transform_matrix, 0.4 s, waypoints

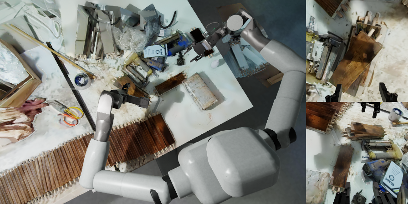R 480 -148 190, -7 77 -63, 94 26 22, 42. L 454 221 107, 20 -21 -96, -73 62 -29, 70. Camera 179 185 1209, 16 -7 -99, -41 -91 0
right matrix: -0.338 0.939 -0.068 0.480 0.575 0.263 0.775 -0.148 0.745 0.222 -0.629 0.190; gripper: 0.042
left matrix: -0.650 -0.733 0.200 0.454 -0.759 0.616 -0.211 0.221 0.031 -0.289 -0.957 0.107; gripper: 0.070

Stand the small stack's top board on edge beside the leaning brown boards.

right matrix: -0.703 0.700 -0.124 0.455 0.455 0.578 0.678 -0.091 0.546 0.420 -0.725 0.195
left matrix: -0.901 -0.401 0.163 0.455 -0.410 0.912 -0.024 0.194 -0.140 -0.088 -0.986 0.091
